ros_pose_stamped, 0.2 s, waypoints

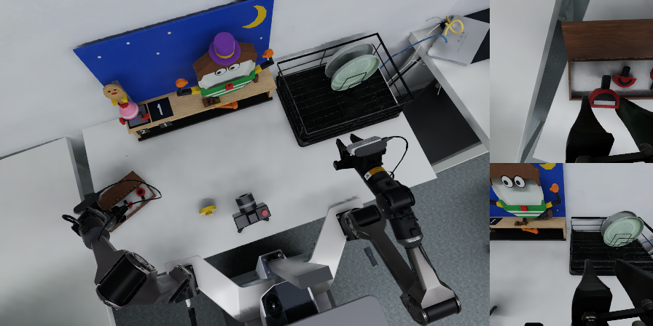R 217 -291 269, 88 1 -47, 2 -100 2, 35. L 254 456 57, 15 8 -99, 34 -94 -2, 43. Camera 23 72 1080, 26 -8 -96, -32 -95 0
right_pose: {position: {x: 0.2172, y: -0.2911, z: 0.2687}, orientation: {x: 0.858, y: 0.011, z: 0.514, w: 0.003}}
right_gripper: {position: 0.0350}
left_pose: {position: {x: 0.2536, y: 0.4558, z: 0.0574}, orientation: {x: -0.981, y: -0.174, z: -0.082, w: 0.025}}
left_gripper: {position: 0.0431}

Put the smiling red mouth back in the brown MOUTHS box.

right_pose: {position: {x: 0.2177, y: -0.2911, z: 0.2690}, orientation: {x: 0.857, y: 0.014, z: 0.515, w: 0.002}}
right_gripper: {position: 0.0357}
left_pose: {position: {x: 0.2601, y: 0.4681, z: 0.0461}, orientation: {x: -0.977, y: -0.195, z: -0.086, w: 0.017}}
left_gripper: {position: 0.0000}
